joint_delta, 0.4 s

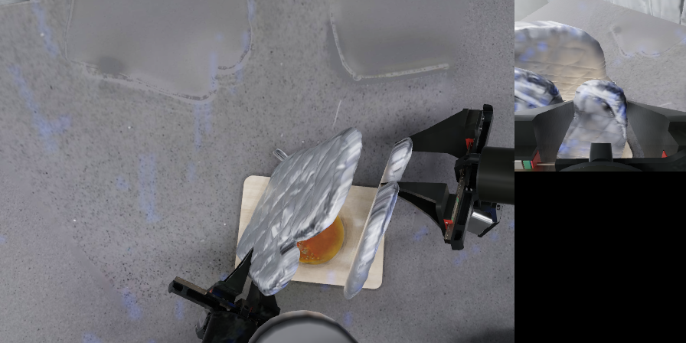R joints -12 82 39 -21 -54 140, 301 -167 203, 40 74 -55, 74 -61 -29, 58. L joints -54 108 10 72 -19 -171, 242 17 119, 76 -48 -44, -63 -73 -27, 11. Camera 240 16 723, 18 -5 -98, -25 -97 0

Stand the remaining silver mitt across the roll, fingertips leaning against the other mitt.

R494495486503492517482 L494506504502500496489
